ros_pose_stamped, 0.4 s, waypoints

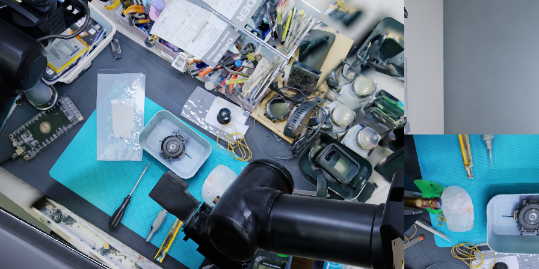R 243 -134 67, 25 -4 -97, 96 -15 25, 15. L 558 228 230, 94 -15 -30, -15 -99 2, 107. Camera 214 -90 1010, 14 8 -99, 49 -87 0
right_pose: {position: {x: 0.2432, y: -0.1341, z: 0.0671}, orientation: {x: 0.752, y: 0.646, z: 0.085, w: 0.096}}
right_gripper: {position: 0.0154}
left_pose: {position: {x: 0.5578, y: 0.2279, z: 0.2297}, orientation: {x: 0.805, y: -0.056, z: 0.588, w: 0.054}}
left_gripper: {position: 0.1066}

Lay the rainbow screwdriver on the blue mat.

right_pose: {position: {x: 0.1981, y: -0.0657, z: 0.0686}, orientation: {x: 0.443, y: 0.891, z: 0.088, w: 0.045}}
right_gripper: {position: 0.0000}
